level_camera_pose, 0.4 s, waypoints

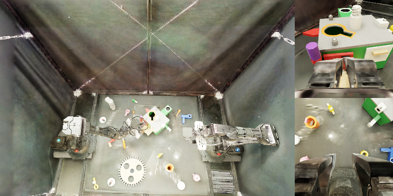R 261 974 216, -29 96 0, 2 0 100, 27. L -16 1163 370, 76 41 51, 55 1 -83, 0. Camera 1250, 1 90 44, 100 -1 0
R565744304471596500502500600027 L496791343576541551555501417000

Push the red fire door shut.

L498792343565543563569500428000
